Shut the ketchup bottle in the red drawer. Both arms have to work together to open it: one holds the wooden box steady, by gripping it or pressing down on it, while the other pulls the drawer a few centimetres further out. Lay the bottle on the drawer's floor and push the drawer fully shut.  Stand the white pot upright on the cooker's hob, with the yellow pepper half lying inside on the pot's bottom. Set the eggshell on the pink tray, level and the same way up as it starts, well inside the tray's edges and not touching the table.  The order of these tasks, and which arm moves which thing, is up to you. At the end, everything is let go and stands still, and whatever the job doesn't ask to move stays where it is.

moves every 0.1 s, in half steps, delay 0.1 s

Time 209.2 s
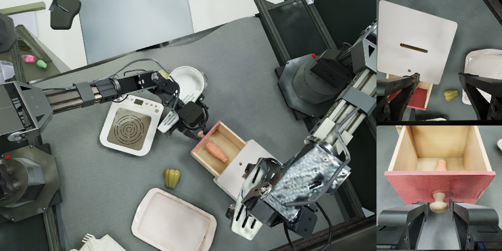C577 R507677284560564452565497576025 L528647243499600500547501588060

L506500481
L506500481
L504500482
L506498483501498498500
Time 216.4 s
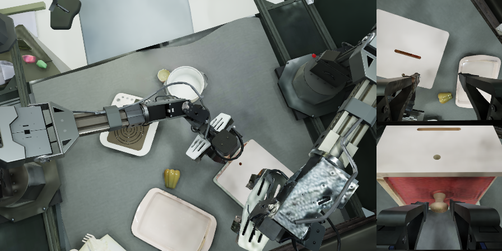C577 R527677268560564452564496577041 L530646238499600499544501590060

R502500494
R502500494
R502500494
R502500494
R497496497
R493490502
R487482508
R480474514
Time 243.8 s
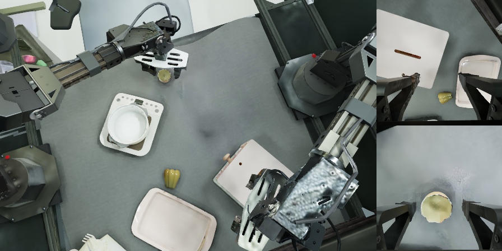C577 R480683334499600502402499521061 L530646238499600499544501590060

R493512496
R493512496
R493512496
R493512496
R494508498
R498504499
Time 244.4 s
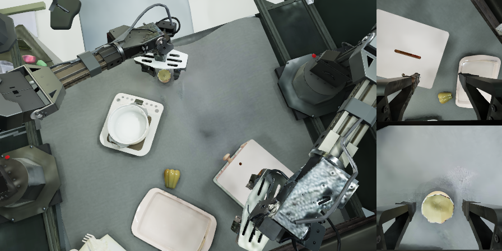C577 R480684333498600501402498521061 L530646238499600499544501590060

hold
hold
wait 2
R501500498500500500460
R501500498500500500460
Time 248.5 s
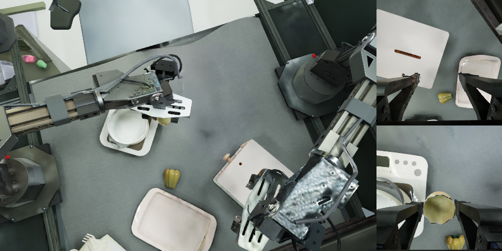C577 R483666289498600500402498519039 L530646238499600499544501590060

R507496424
R508498414
R506498426
R506500426
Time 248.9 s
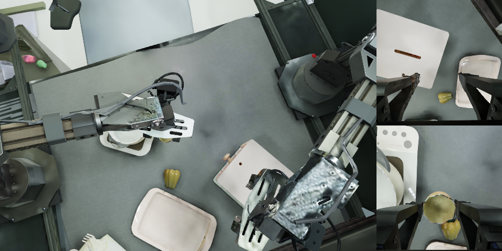C577 R484667277498600500402498519039 L530646238499600499544501590060

R505502424
R506504413
R506502426
R504504427
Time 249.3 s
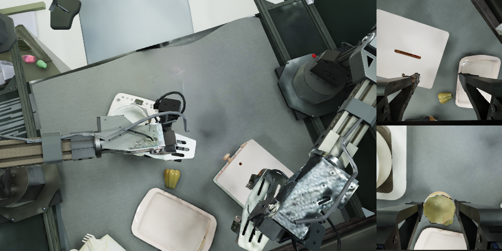C577 R485667265498600500402498519039 L530646238499600499544501590060

R504506425500504500490
R506508415
R504508427
R502512427
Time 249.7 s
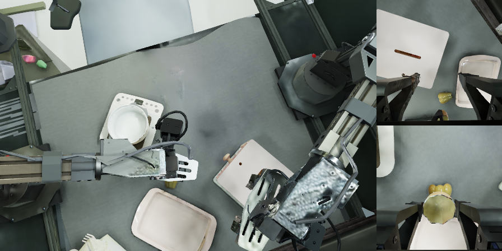C577 R487668253499600500402499519039 L530646238499600499544501590060

R501518422
R503522412
R500522426
R501522429
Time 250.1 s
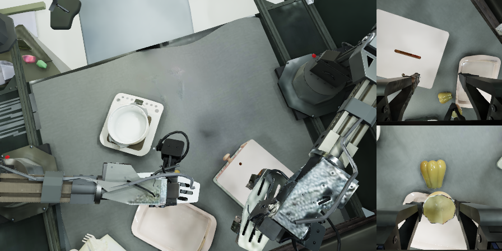C577 R487670241499600500402499519039 L530646238499600499544501590060

R503524425
R506526413
R507518424
R507522430
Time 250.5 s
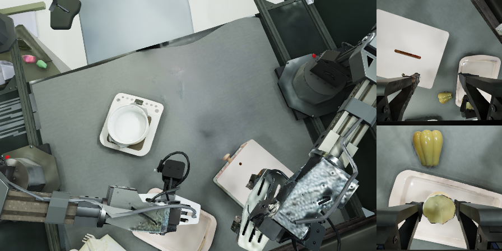C577 R487673231498600500402498518039 L530646238499600499544501590060

R508524439
R507528441
R506522447
R504520463
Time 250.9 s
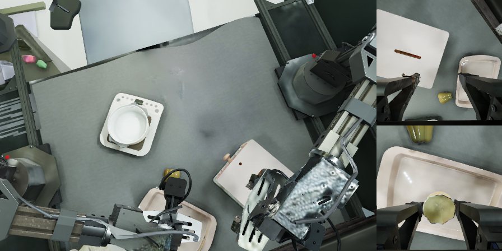C577 R488677220498600500402498519039 L530646238499600499544501590060

R505518474
R503522484
R502524488
R501524490
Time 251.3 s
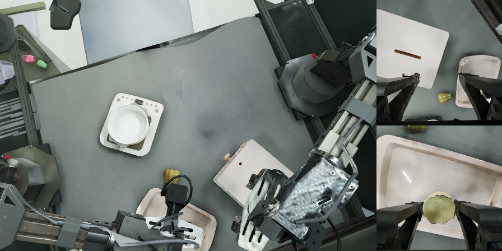C577 R489679219499600500402499519039 L530646238499600499544501590060

R497524490
R494526492
R492528491
R492526491
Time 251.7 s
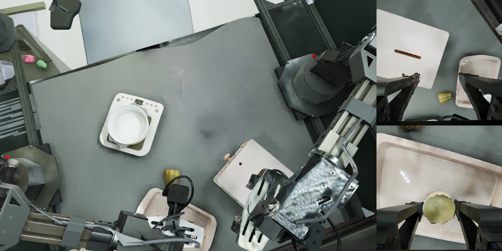C577 R490682218500600500402500519039 L530646238499600499544501590060

R492522493
R492516493
R490514492
R490512492
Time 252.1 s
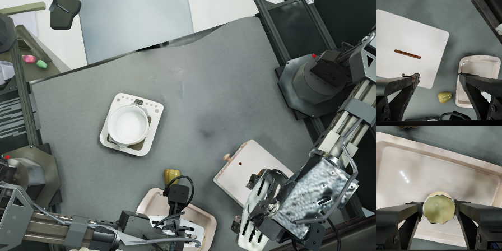C577 R490683218500600500402500519039 L530646238499600499544501590060

R490512492
R490512492
R490512492
R492510493
R492510493
R494508494
R494506494
R494506494
R494506494
R494506494
R495506496
R497506497
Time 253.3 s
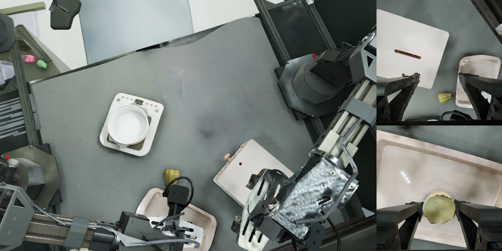C577 R489684218499600500402499520039 L530646238499600499544501590060

R497504497
R497502497
R497502497
R497502497
R498502499
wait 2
R498502499499500502522
R498502499499500502522
R498502499497500501519
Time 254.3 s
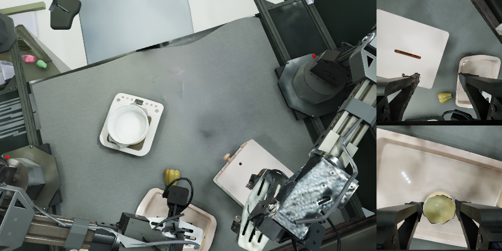C577 R489685217498600501402498520056 L530646238499600499544501590060

hold
hold
hold
hold
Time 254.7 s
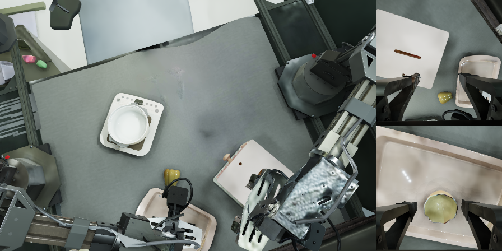C577 R488685217498600500402498520059 L530646238499600499544501590060

R501472503
R502444501
R505434504
R512432502498500493500
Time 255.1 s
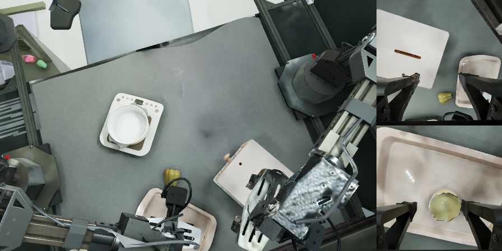C577 R487681217495600500402495520059 L530646238499600499544501590060

R512448508498500493500
R511460517498498495500
R508468543496496494500
R506472570491494495500
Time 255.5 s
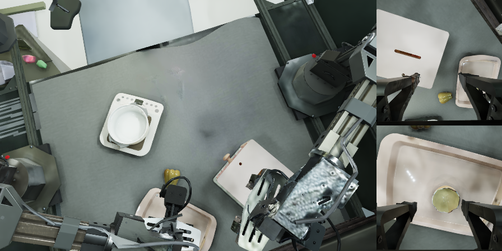C577 R487676219496600499402496521059 L530646238499600499544501590060

R503478571493494496500
R499486576491492497500
R495490576490494499500
R493490582488494498500
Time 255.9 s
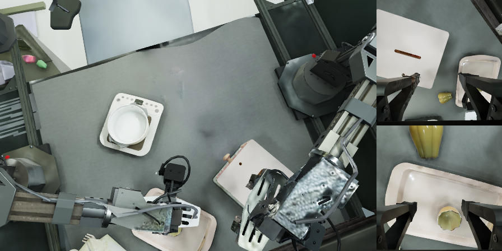C577 R486676232496600494402497519059 L530646238499600499544501590060

R498488561492492497500
R496488560492492497500
R496488562492496497500
R497488571492494497500
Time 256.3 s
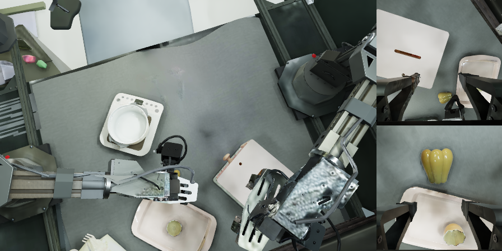C577 R485676242495599490401497516059 L530646238499600499544501590060

R497488564494492498500
R497486552494494498500
R495486539
R498486535
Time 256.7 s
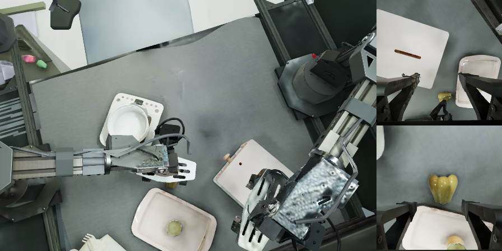C577 R484676253495599486401497514059 L530646238499600499544501590060

R500486532497498497500
R500486530
R502486524
R503486522499496497500
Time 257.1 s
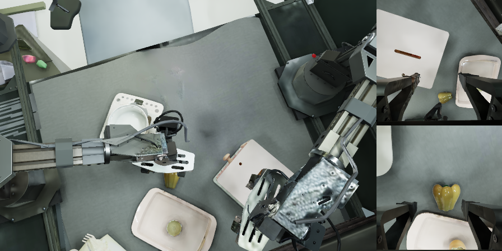C577 R483675257495599484401497513059 L530646238499600499544501590060

R503486522
R505486523
R506486519499498497500
R506486513
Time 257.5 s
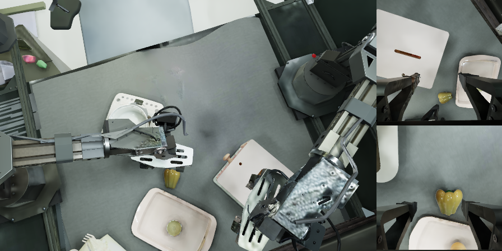C577 R482675260494598484401496513060 L530646238499600499544501590060

R509486510
R510486508
R512486508
R512486508
R510488508
R511488506
R511488506
R511488506
R511488506
R511488506
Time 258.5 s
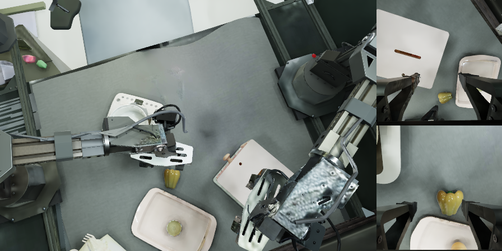C577 R483675260494598483401496513060 L530646238499600499544501590060

R509492505
R506492506
R506490506
R506490506
R507492504
R507492504
R506494502
R503494503
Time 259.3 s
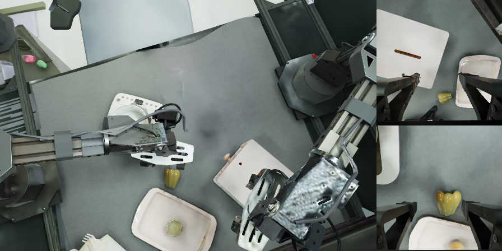C577 R483674261495598483401497512060 L530646238499600499544501590060

R502496501
R502496501
hold
hold
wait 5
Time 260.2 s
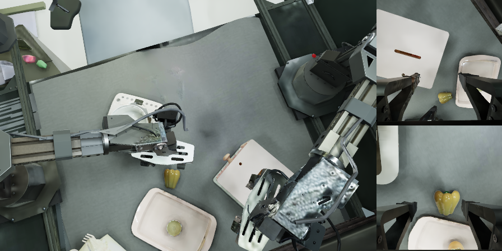C577 R484674261496599483401498512060 L530646238499600499544501590060

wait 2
R509516480
R516532461
R519540451
R512540451
R506536464
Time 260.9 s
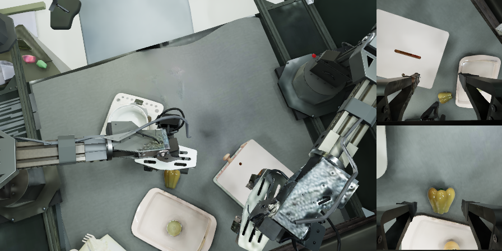C577 R486677256497599483401499512060 L530646238499600499544501590060

R502534475
R500538481
R496540482
R493540483
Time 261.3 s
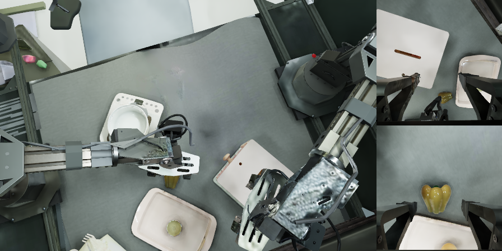C577 R488680254498599484401500512060 L530646238499600499544501590060

R490538486
R486540485498502506500
R484540484498502506500
R484540484500502506500
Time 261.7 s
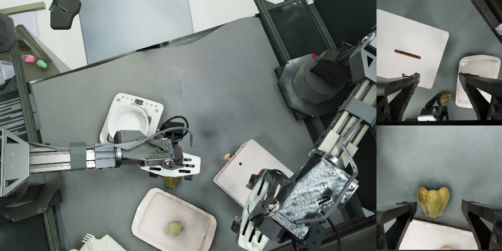C577 R489682254499599483401501511060 L530646238499600499544501590060

R484534484499502508500
R484528486499502508500
R486524487500502506500
R486522487500502506500
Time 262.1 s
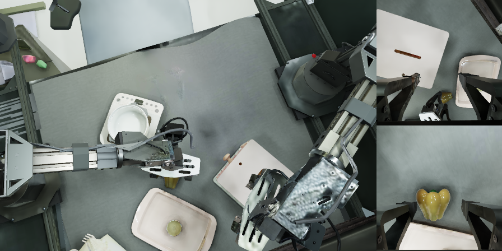C577 R489684254499599483401501511060 L530646238499600499544501590060

R486522487500502506500
R483522488499502508500
R483522488499502508500
R485522488499502508500
R485522488500502506500
R487520489500502506500
R487520489500502506500
R485520488500502506500
R485520488500502506500
R487520489500502506500
R487520489500502506500
R485520488500502506500
R487520489500502506500
R485520488500502506500
R485520488500502506500
R485520488500502506500
R485520488500502506500
R482524485499502508500
R482526483500502506500
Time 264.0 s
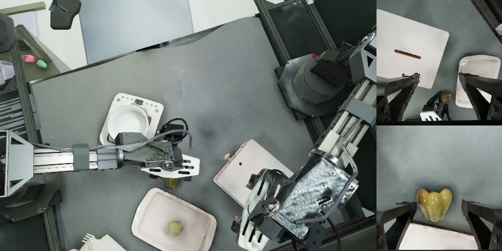C577 R487686253498599483401500512060 L530646238499600499544501590060

R486522487
R489520490
R492514493
R493510496
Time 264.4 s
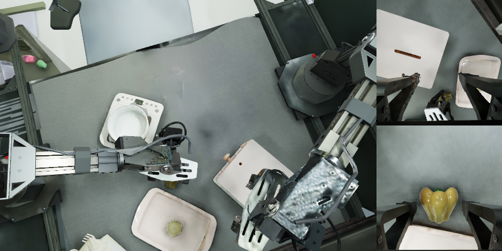C577 R486688251497599484401499512060 L530646238499600499544501590060

R493510496499500502460
R495508496499500502460
R493508496499500502460
R495508496499500502460
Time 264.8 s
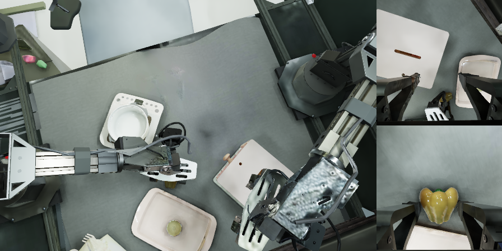C577 R486688251497599484401499512046 L530646238499600499544501590060

R495508496499500502460
R495508496499500502460
R495508496
R495508496
R495508496
R495508496
R495508496
R495508496
R495508496
R495508496
R495508496
R495508496
R495508496
R495508496
R495508496
R495508496
R495508496
R494482498
R495456502
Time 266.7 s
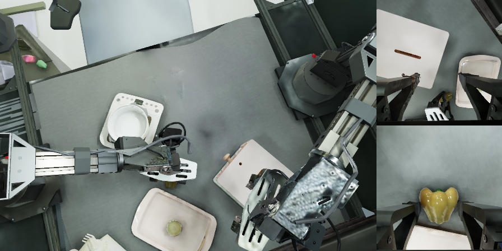C577 R486688251497599484401499512046 L530646238499600499544501590060

R486424516502500501490
R483400532505500498490
R469388553508498494490
R458388572510496495490
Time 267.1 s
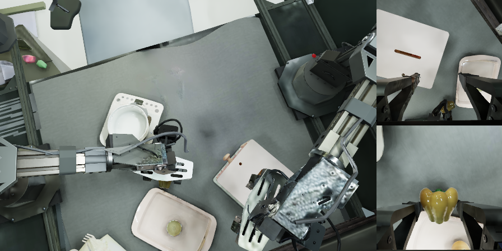C577 R482677253495599485401497514046 L530646238499600499544501590060

R444396584512496496490
R432410589513498498490
R432432582513498498490
R439452574511498499490
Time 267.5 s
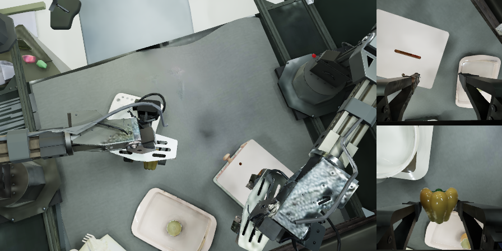C577 R471659268497600492401498512046 L530646238499600499544501590060

R443464567509500499490
R460476548506500500490
R459490551506498500490
R453504558506500500490
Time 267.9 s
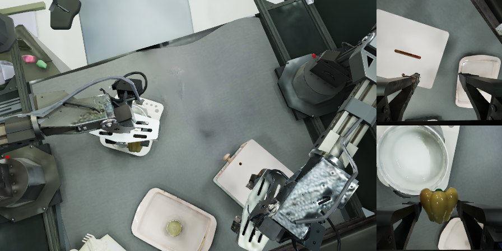C577 R465655276498600496401498512046 L530646238499600499544501590060

R451508562506498500490
R457522557506498500490
R462538548506498500490
R474530531
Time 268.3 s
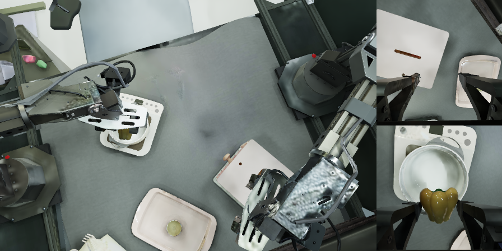C577 R457659285498600499401498512046 L530646238499600499544501590060

R485534520
R492540510
R494544511
R494540511
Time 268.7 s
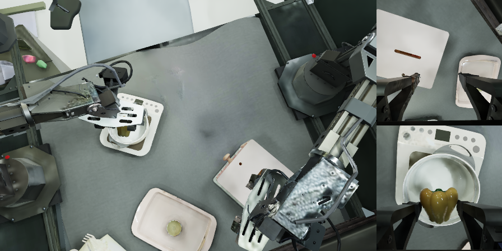C577 R455664287499600501401499512046 L530646238499600499544501590060

R495534509
R496530507
R494530506
R494526506
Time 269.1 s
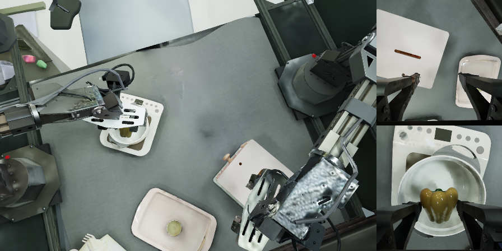C577 R455669287499600501401499512046 L530646238499600499544501590060

R494526506
R494526506
R494526506
R494518506
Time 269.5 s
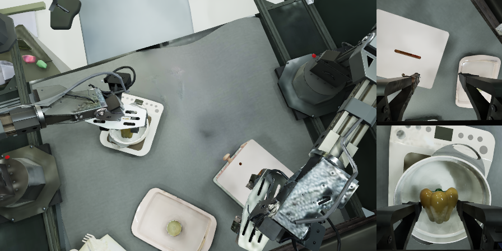C577 R455672287499600501401499512046 L530646238499600499544501590060

R494512506
R494508506
R494508506
R494506504
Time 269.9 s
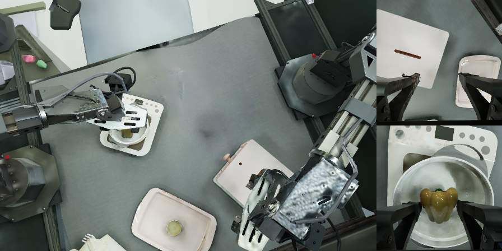C577 R455673287498600500401498512046 L530646238499600499544501590060

R497504501
R497504501
hold
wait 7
R500500500500500500514
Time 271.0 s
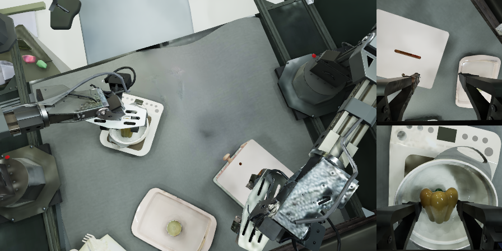C577 R454673288498600500401498511046 L530646238499600499544501590060

R500498500500500500509
R500500500500502500507
hold
hold
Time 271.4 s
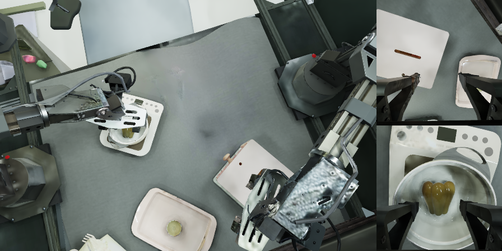C577 R454673288498600500401498512055 L530646238499600499544501590060

hold
R500474500
R500448500
R504428501
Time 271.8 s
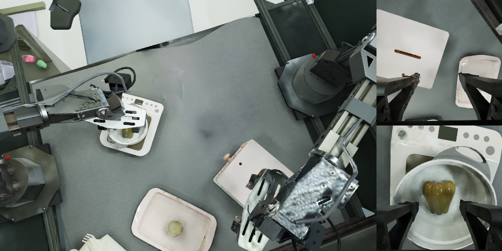C577 R454672287496600500401497512055 L530646238499600499544501590060

R509420505
R513426524504494495504
R514432539504490495500
R518424559502484494505
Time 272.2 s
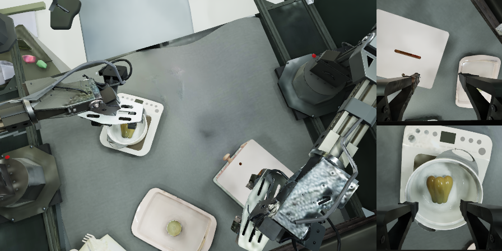C577 R454662289496600500401496511056 L530646238499600499544501590060

R520414572502482494500
R514440551501486496500
R511468525501494498500
R511486504
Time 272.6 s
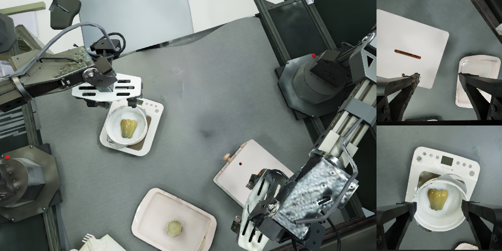C577 R455652299497600500400497502060 L530646238499600499544501590060

R511488499
R511490499
R511490499
R510490501
R511490499
R511490499
R511490499
R511490499
R511490499
R511490499
R511490499
R509490499
